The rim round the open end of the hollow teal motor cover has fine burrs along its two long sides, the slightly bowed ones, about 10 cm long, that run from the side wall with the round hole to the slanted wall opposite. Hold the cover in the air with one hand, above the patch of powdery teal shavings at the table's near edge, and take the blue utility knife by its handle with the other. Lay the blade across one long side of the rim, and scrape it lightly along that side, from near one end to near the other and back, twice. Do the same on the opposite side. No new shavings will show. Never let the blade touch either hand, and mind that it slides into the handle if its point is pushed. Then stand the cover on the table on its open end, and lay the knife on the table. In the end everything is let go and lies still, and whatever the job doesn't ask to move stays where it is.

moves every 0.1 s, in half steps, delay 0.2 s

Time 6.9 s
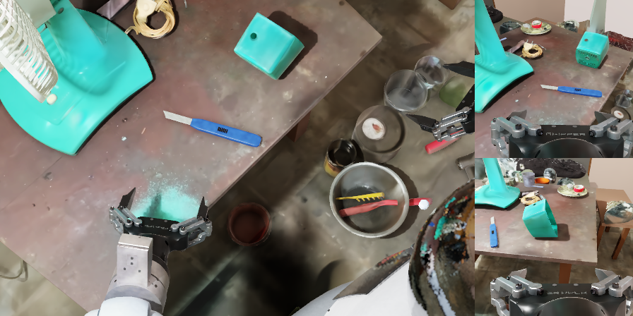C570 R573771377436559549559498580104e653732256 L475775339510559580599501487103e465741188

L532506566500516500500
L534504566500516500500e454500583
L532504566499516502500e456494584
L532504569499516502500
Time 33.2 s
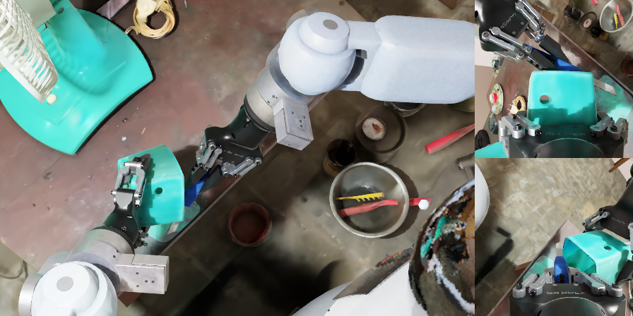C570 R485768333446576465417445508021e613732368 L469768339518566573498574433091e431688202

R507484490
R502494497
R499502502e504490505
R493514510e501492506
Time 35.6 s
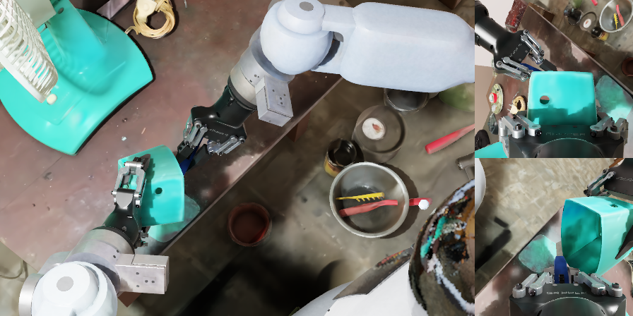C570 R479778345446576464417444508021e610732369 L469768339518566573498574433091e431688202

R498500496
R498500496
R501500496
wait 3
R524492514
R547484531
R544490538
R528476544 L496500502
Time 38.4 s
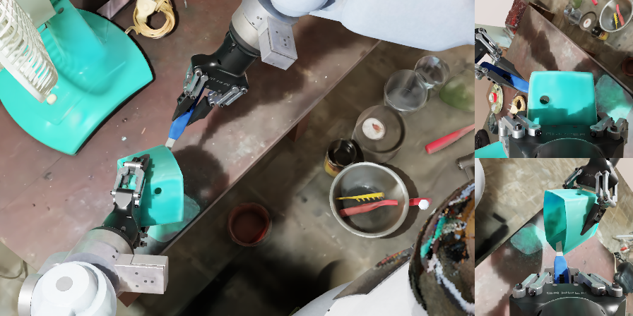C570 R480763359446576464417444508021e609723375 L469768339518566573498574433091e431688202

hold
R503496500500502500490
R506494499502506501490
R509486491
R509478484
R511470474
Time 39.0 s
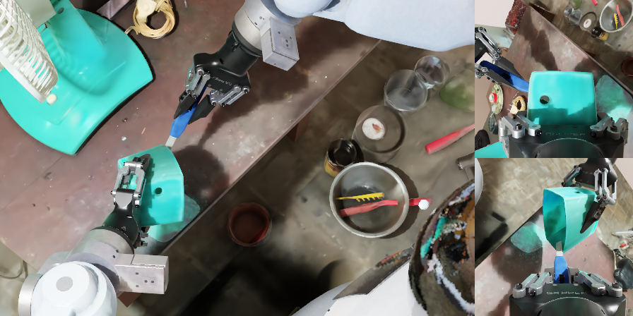C570 R481762359445576466417444510021e610722375 L469768339518566573498575433091e431688202

R512466469
R515464464e514478508
R516464463e516476509
R518468461
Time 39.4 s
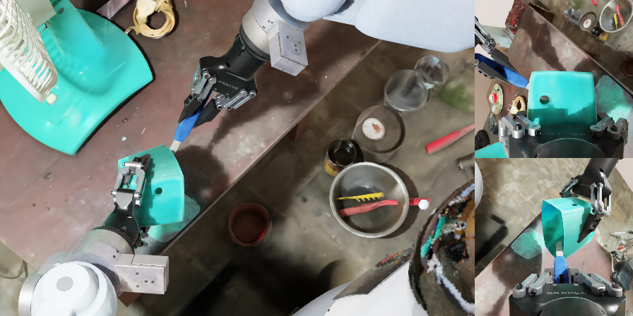C570 R483757355444576466418444510021e612721375 L469768339518566573498574433091e431688202

R516472457
R511480466
R507486476
R505490482
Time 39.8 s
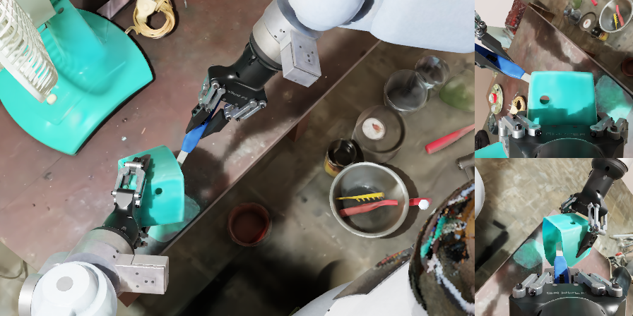C570 R486752349444576467418444510021e615718376 L469768339518566573498574433091e431688202

R506492485
R504492488e505484506
R504494488e505482506
R505494486
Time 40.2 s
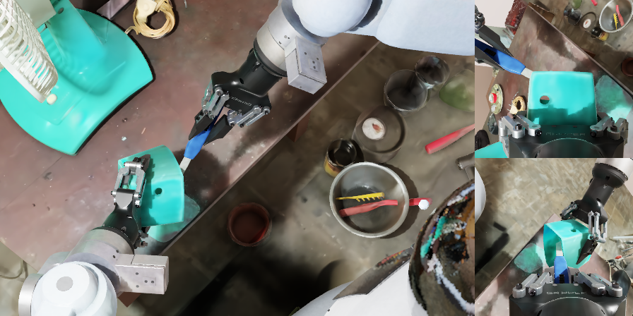C570 R487750346444576466418444510021e616717376 L469768339518566573498574433091e431688202

R504496488
R501498491
R500498493
R500498493
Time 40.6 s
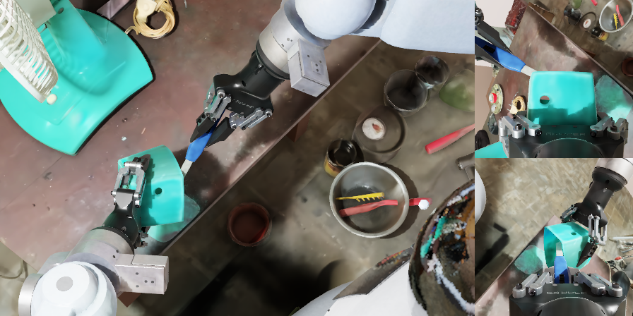C570 R488750345444576467418444510021e617715376 L469768339518566573498574433091e431688202

R502500494
R501500496
R501500496
hold
R499502502
R498504506
R493510517
R489514526
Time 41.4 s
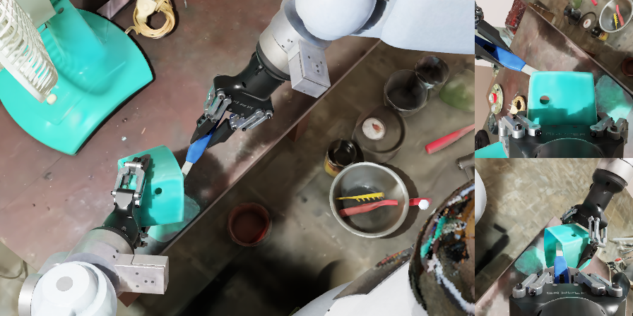C570 R488749344444576466418444509021e617715376 L469768339518566573498574433091e431688202

R486520534
R484524537
R482530539
R482534539
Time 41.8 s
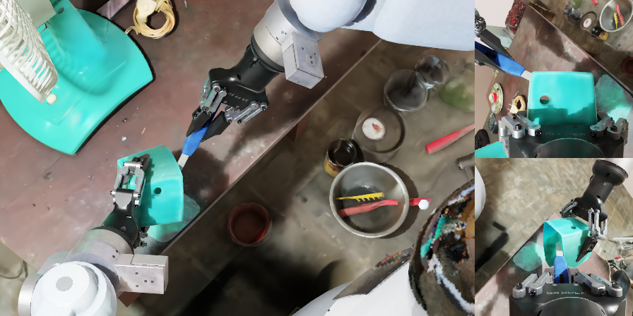C570 R486752349444576466418444509021e615716376 L469768339518566573498574433091e431688202

R484536537
R483536535
R485534528
R488530524
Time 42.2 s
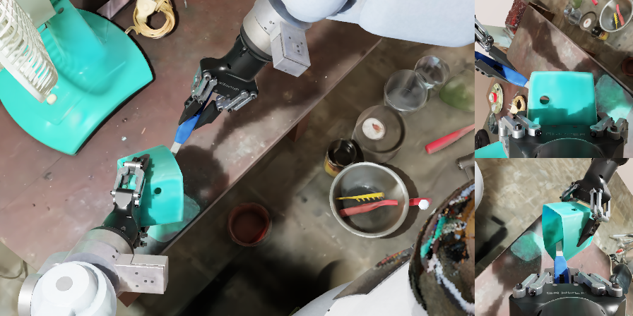C570 R482757355444576466418444509021e613717376 L469768339518566573498574433091e431688202

R493522517
R494516513
R497506505
R500498500
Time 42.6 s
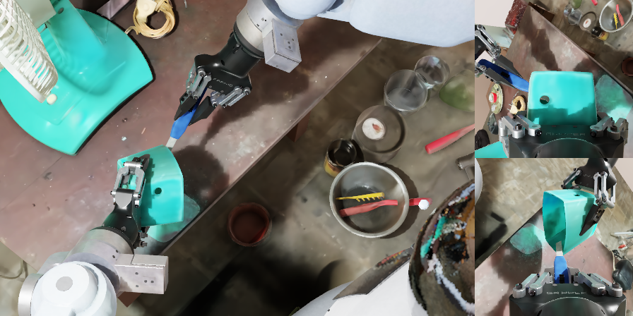C570 R481762359444576466418444509021e611719376 L469768339518566573498574433091e431688202

R505488493
R508478489
R513470485
R514466480
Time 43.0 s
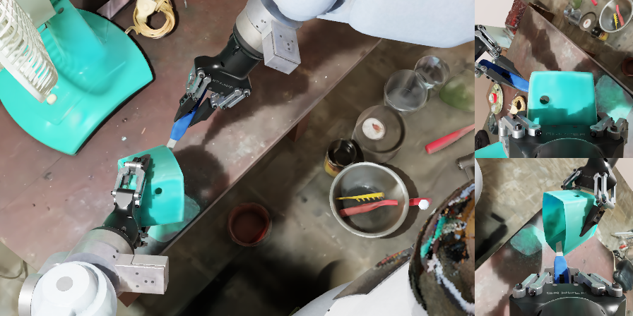C570 R481761357445576466418444510021e611718376 L469768339518566573498574433091e431688202

R516466474
R516468470
R517470468
R517472468
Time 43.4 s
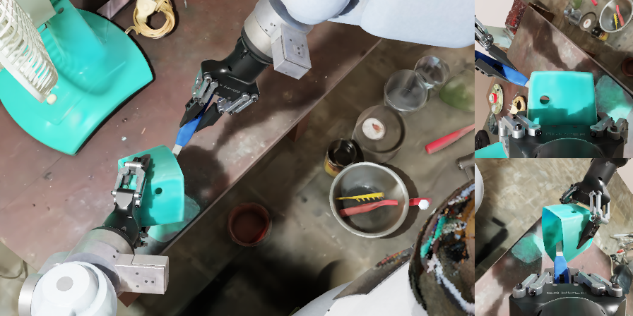C570 R484755353445576466418444510021e614717376 L469768339518566573498574433091e431688202

R515478472
R513482475
R509488484
R506492492
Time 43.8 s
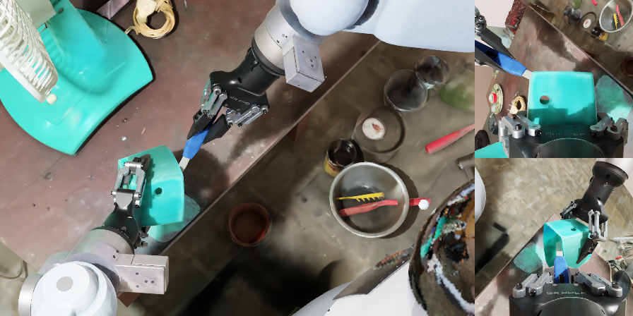C570 R487751346445576466418444510021e616716376 L469768339518566573498574433091e431688202

R500498503
R499502509
R493508520
R489512529
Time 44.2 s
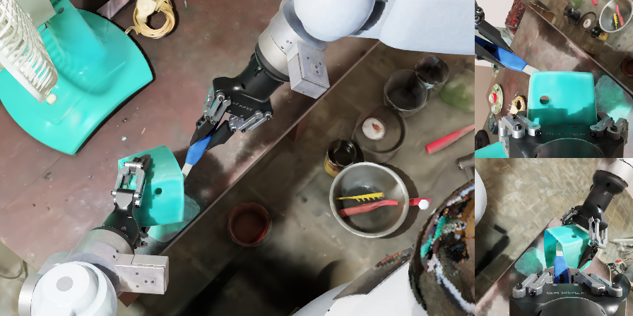C570 R488750344445576466418444509021e617715376 L469768339518566573498574433091e431688202

R486520537e492494504
R484524540e489496505
R483528542
R482530539
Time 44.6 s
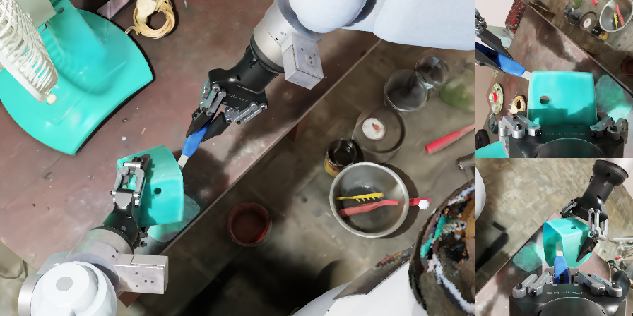C570 R486752349444576466418444509021e616715377 L469768339518566573498574433091e431688202

R489522526
R489522522
R489522519
R491524520
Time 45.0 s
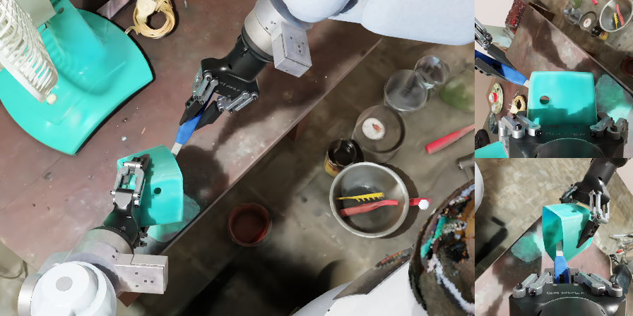C570 R483756354444576466418444509021e614716377 L469768339518566573498574433091e431688202

R494516515
R494514513
R495514511
R495514511
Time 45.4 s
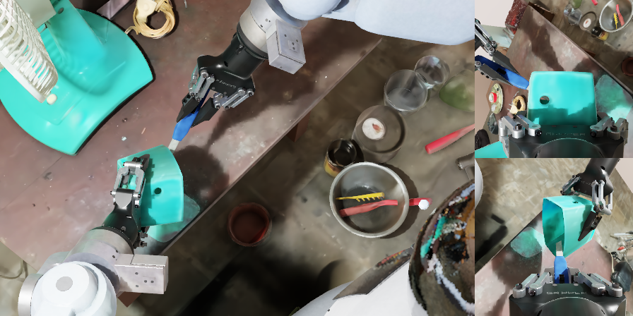C570 R482760357444576466418444509021e612717377 L469768339518566573498574433091e431688202

R495512511
R494512508
R495512511
R495512511
